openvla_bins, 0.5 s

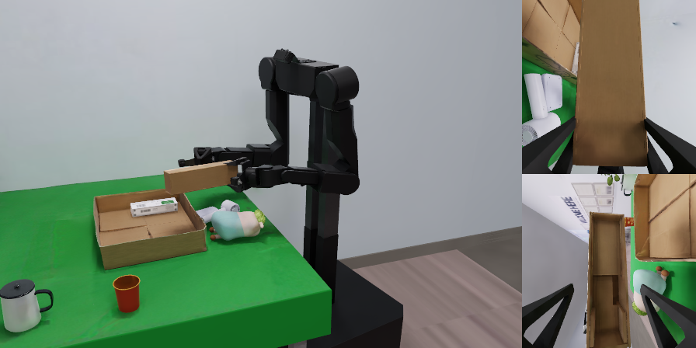R -228 -13 1850, -5 34 -94, 1 94 34, 99. L -126 -1 1811, -89 -6 46, -5 -97 -23, 72. Base. Camera 827, 0 -94 -34

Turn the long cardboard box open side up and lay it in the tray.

128 128 128 128 128 128 255 116 132 121 154 119 138 169 128 128 128
